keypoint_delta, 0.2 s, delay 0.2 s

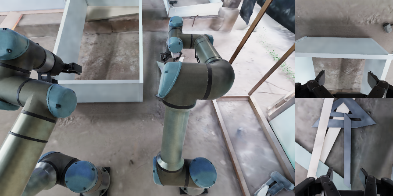R 150 781 810, -1 100 3, -98 0 -20, 59. L -339 509 472, -1 86 50, -100 1 -3, 88. Camera 936, 0 83 56, 100 0 0

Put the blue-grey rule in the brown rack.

R478541556497501494506501494
